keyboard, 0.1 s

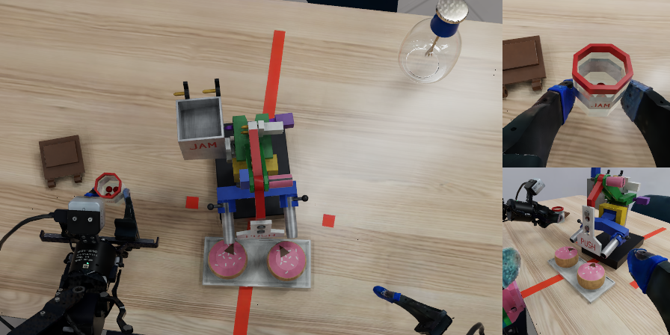R 125 737 53, -73 -3 68, 68 1 73, 90. L -209 839 247, 6 34 94, 100 -1 -6, 38. Camera 895, 0 95 32, 100 0 0

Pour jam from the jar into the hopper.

L> a1 r3 w2 j1 x14
